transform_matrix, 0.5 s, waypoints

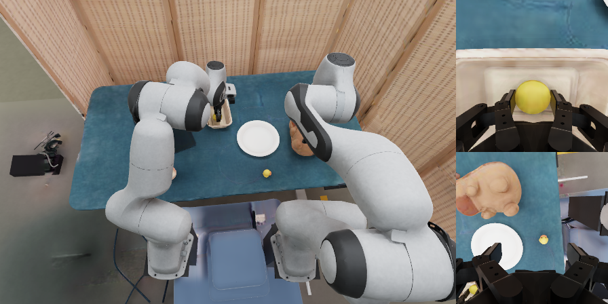R 329 -253 307, 0 2 -100, -100 2 0, 85. L 603 80 27, -1 0 -100, -99 -17 1, 45. Camera -193 20 1086, 48 0 -88, 2 -100 1
right matrix: -0.024 -1.000 -0.002 0.329 -1.000 0.024 0.018 -0.253 -0.017 0.002 -1.000 0.307; gripper: 0.085
left matrix: 0.172 -0.985 -0.006 0.603 -0.985 -0.172 0.003 0.080 -0.004 0.006 -1.000 0.027; gripper: 0.045

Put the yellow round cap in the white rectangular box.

left matrix: 0.176 -0.984 0.001 0.606 -0.984 -0.176 -0.003 0.078 0.003 0.000 -1.000 0.025; gripper: 0.005
